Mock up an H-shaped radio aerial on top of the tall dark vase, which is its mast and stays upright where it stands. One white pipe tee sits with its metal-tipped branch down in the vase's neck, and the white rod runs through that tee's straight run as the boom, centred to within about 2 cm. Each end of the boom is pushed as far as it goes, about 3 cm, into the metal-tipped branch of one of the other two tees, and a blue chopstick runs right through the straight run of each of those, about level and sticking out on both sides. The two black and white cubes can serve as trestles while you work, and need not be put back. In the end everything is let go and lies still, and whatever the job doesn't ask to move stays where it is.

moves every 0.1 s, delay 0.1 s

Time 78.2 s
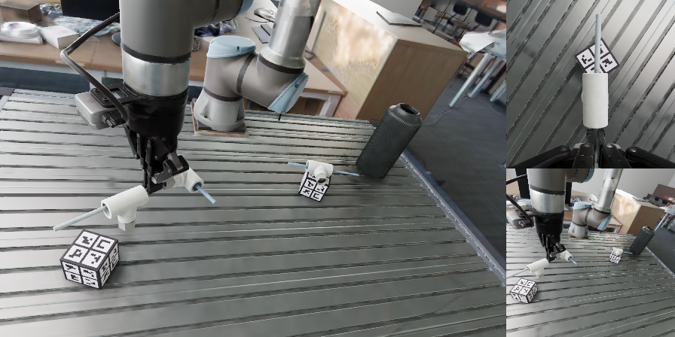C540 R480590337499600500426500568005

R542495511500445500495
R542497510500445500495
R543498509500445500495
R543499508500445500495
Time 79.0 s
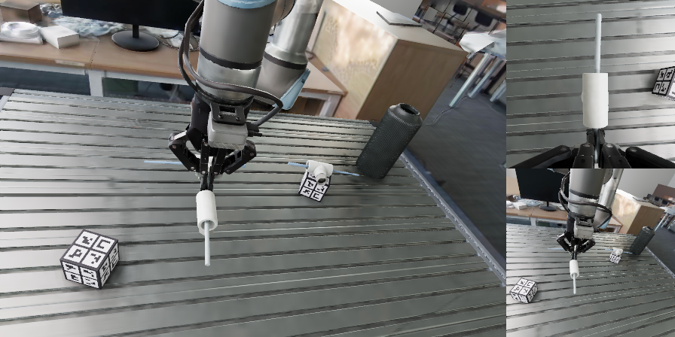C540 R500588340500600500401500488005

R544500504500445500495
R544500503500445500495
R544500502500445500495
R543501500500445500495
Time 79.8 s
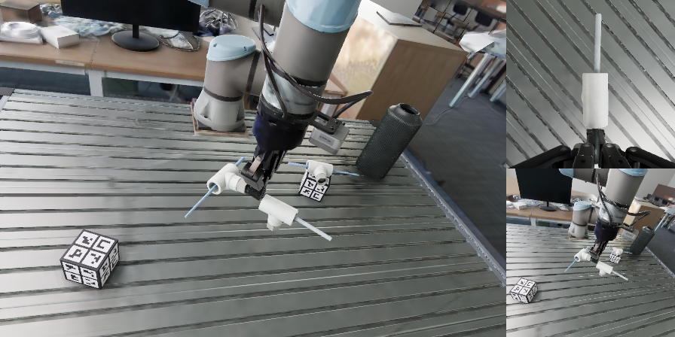C540 R522589341500600500455500411005

R541509495500446500495
R541510495500446500495
R541512494500445500495
R540514494500445500495
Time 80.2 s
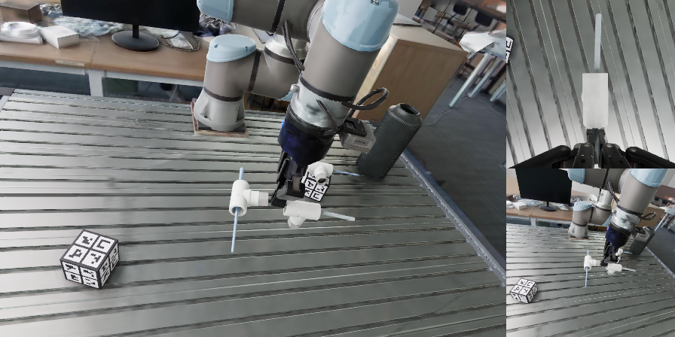C540 R532591339500600501499501400005

R540515493500445500495
R540516493500445499495
R540517493500445499495
R540517493500445499495
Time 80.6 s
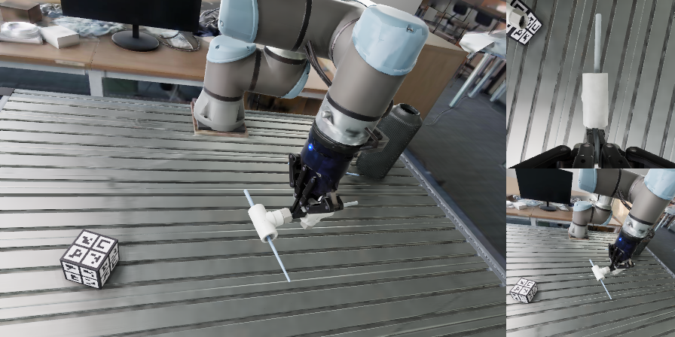C540 R541594338500600501538501408005

R540518493500445500495
R539518492500445500495
R538517492500447500495
R537517493500449500495
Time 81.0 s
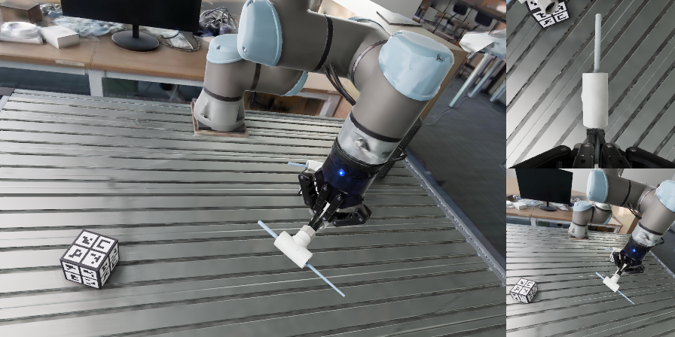C540 R551599336500600501579501439005

R533515494500454500495
R530514495500458500495
R525513498499465500495
R521513501499471500495
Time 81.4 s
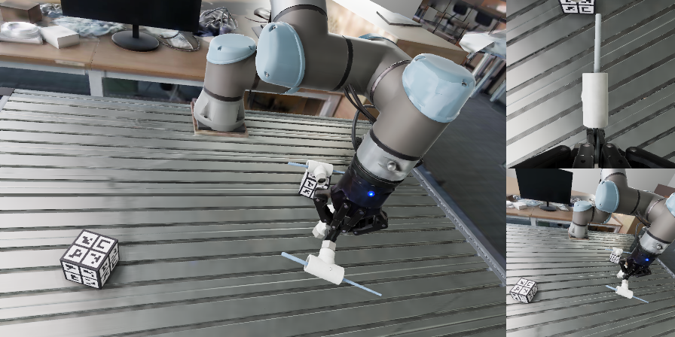C540 R559602334500600501596501471005

R515513508499480500495
R510513514500487500495
R505511520500493500495
R502508523500496500495
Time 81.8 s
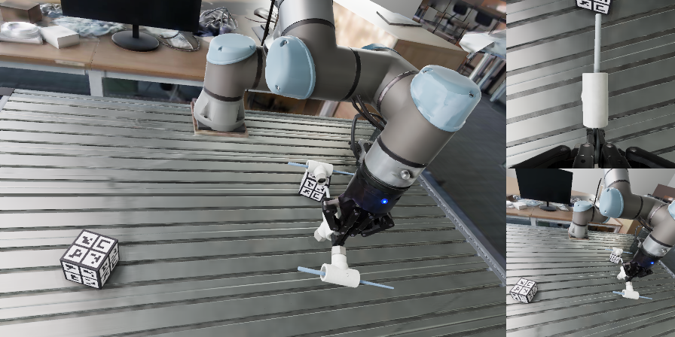C540 R564605335499600501600501493005

R501505521
R501502518
R500501514
R500500511
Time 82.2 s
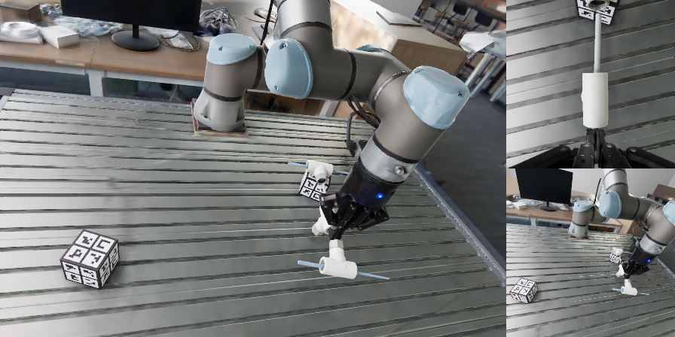C540 R564608340499600501600501496005

R500499508
R500499505
R500499503
hold
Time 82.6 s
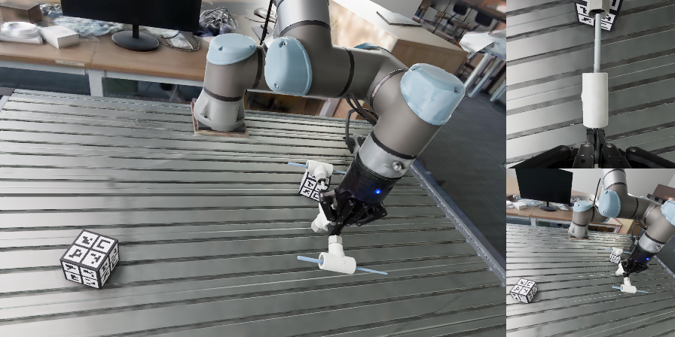C540 R564608343499600501600501496005

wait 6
R500500503
R500500505
R500500508
R500501509
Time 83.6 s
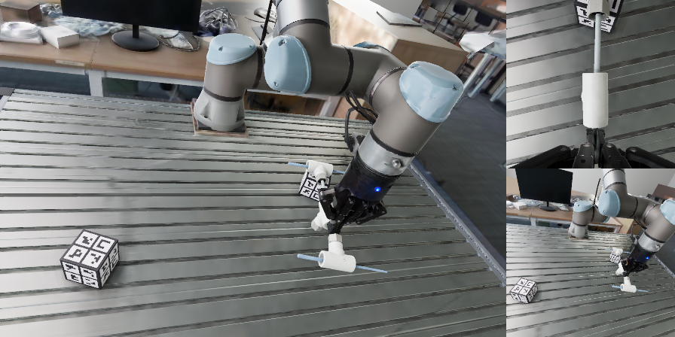C540 R564607344499600501600501496005

R500502509
R500502508
R500501507
R500501507
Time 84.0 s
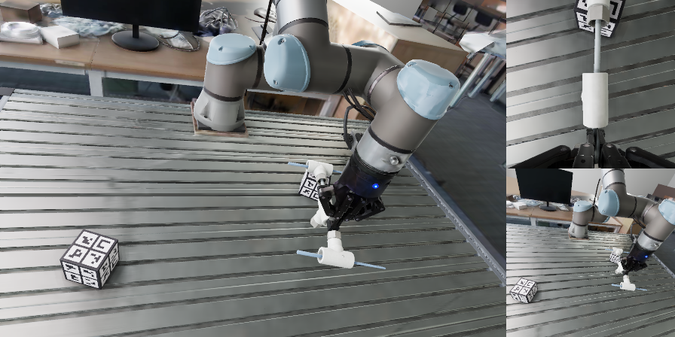C540 R564608346499600501600501496005

R500500506
R500500505
R500500503
hold
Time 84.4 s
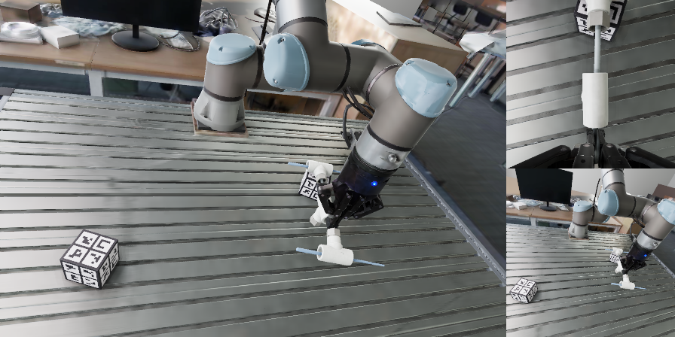C540 R564608347499600501600501496005

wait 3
R500500504
R500500507
R500500510
R501500512
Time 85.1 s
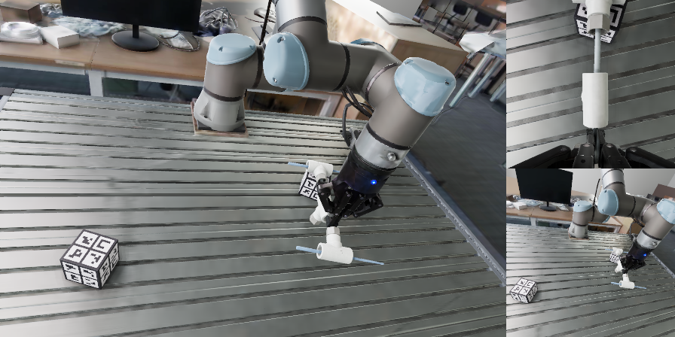C540 R564608348499600501600501496005

R501500512
R500500511
R500500509
R500500507
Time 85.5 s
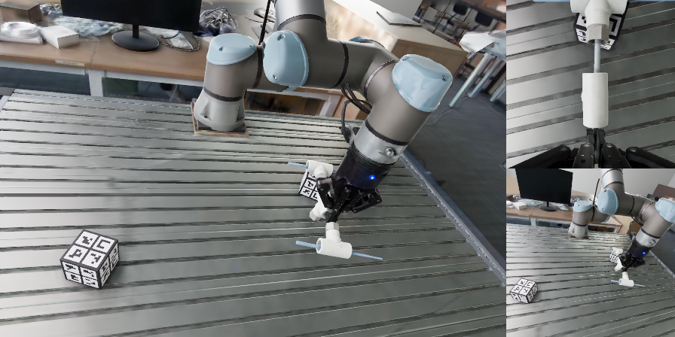C540 R565608351499600501600501496005

R500500505
R500500503
hold
hold
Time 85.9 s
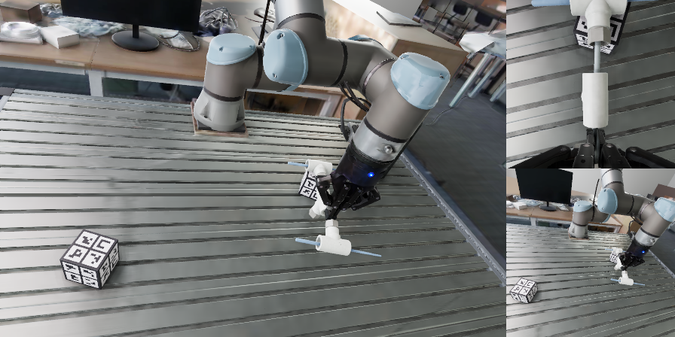C540 R565608352499600501600501496005

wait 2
R500497500
R500494500
R501485500
R501478501
R503470502
R505465504
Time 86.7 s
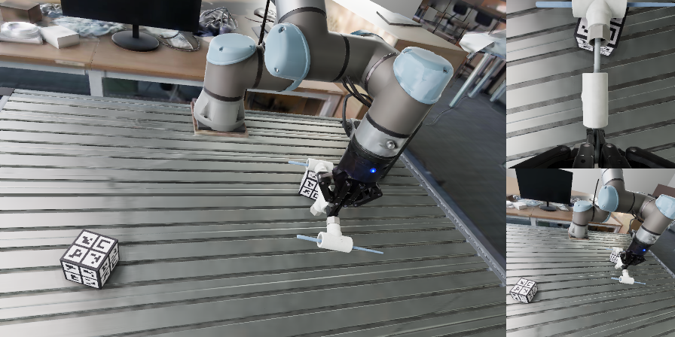C540 R565605353499600501600501496005

R509457509
R512452513
R516444518
R519438522
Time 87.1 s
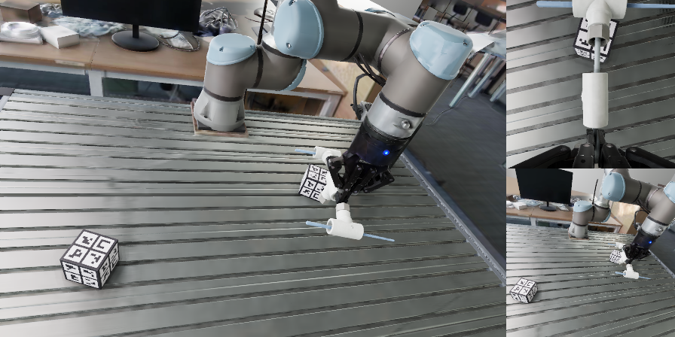C540 R566597354499600501600501496005

R522434525
R523431526
R525431528
R526431530
